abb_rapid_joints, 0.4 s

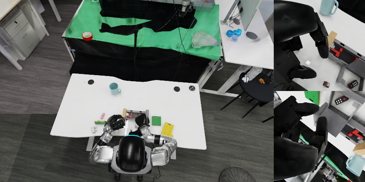R joints -34 -36 76 -19 -82 52 37, 272 -56 107, 21 -25 -94, 77 64 0, 14, tips -9 74 129, -6 97 127, -48 45 63. L joints 0 28 -22 -24 22 42 -12, 256 89 104, -6 -62 -79, -100 6 3, 34, tips 5 -67 132, 5 -106 131, -40 -46 63. Camera -133 -16 1255, 51 1 -86, 5 -100 2
T_ROB_R: MoveAbsJ [-34.1,-35.8,75.9,-19.2,-81.6,52.3,37.3], vmax, fine, tool0;
T_ROB_R: g_MoveTo 13.7;
T_ROB_R: Set_thumb [-8.5,74.0,129.2];
T_ROB_R: Set_index [-6.3,97.0,127.1];
T_ROB_R: Set_middle [-47.7,45.4,62.5];
T_ROB_L: MoveAbsJ [-0.4,27.8,-21.7,-23.5,21.9,42.3,-12.4], vmax, fine, tool0;
T_ROB_L: g_MoveTo 34.4;
T_ROB_L: Set_thumb [4.8,-67.0,131.8];
T_ROB_L: Set_index [5.3,-106.0,130.8];
T_ROB_L: Set_middle [-40.0,-46.1,63.0];

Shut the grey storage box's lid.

T_ROB_R: MoveAbsJ [-36.8,-39.6,62.1,-25.3,-66.8,54.2,42.9], vmax, fine, tool0;
T_ROB_R: g_MoveTo 28.4;
T_ROB_R: Set_thumb [-8.9,70.9,130.1];
T_ROB_R: Set_index [-6.7,98.4,127.5];
T_ROB_L: MoveAbsJ [-0.6,28.0,-21.3,-23.7,21.7,42.2,-12.8], vmax, fine, tool0;
T_ROB_L: g_MoveTo 40.0;
T_ROB_L: Set_thumb [4.9,-67.6,131.7];
T_ROB_L: Set_index [5.3,-105.9,130.7];
